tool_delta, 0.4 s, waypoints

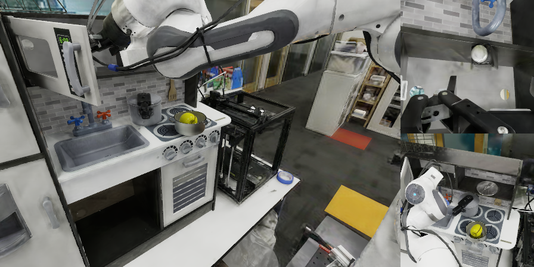R -276 107 606, -72 53 44, -52 0 -85, 88. Camera 904, 2 48 87, 100 -5 0

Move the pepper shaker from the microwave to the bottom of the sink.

R500501528500500500500
